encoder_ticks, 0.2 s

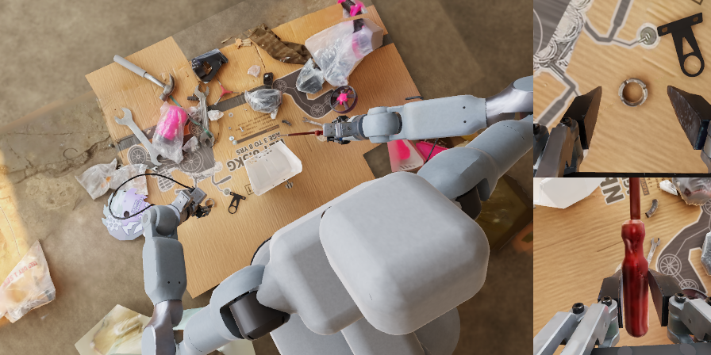R joints -36 17 -49 123 31 -41 0, 272 -209 189, 27 21 -94, 90 -39 18, 23. L joints 75 -40 -12 -89 6 19 55, 280 290 81, 6 -38 -92, -92 -37 9, 59. Camera 145 114 1444, 7 -5 -100, -48 -87 1
1638,2240,1488,3445,2406,1577,2052,23,2903,1590,1912,1031,2121,2267,2672,59

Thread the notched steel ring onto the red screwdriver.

1790,2254,1341,3462,2442,1575,2099,0,2914,1585,1923,1033,2145,2262,2640,59
